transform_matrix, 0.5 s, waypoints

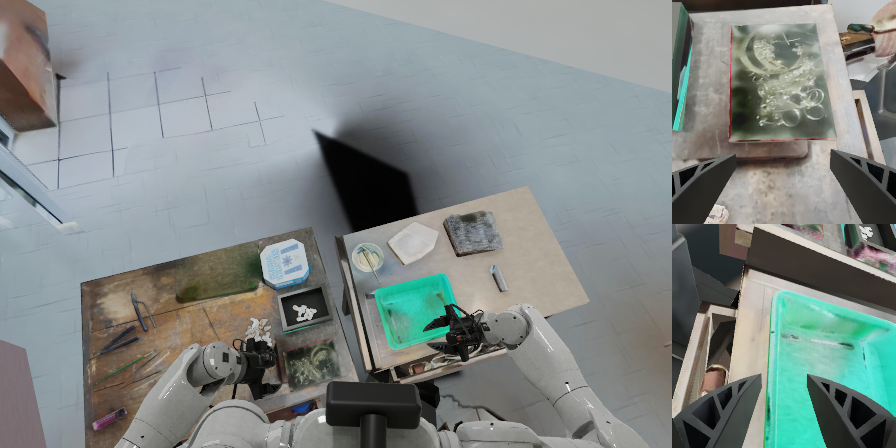R 311 -218 52, 2 66 -75, 89 33 32, 35. L 197 205 57, 13 -48 -87, -96 -27 0, 79. Camera -2 55 1241, 48 1 -88, 5 -100 2
right matrix: -0.458 0.889 0.025 0.311 0.676 0.330 0.659 -0.218 0.577 0.318 -0.752 0.052; gripper: 0.035
left matrix: 0.238 -0.962 0.135 0.197 -0.834 -0.273 -0.480 0.205 0.498 0.002 -0.867 0.057; gripper: 0.079

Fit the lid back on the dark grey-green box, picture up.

right matrix: -0.457 0.889 0.026 0.296 0.678 0.329 0.657 -0.225 0.576 0.318 -0.753 0.105; gripper: 0.036
left gripper: 0.078
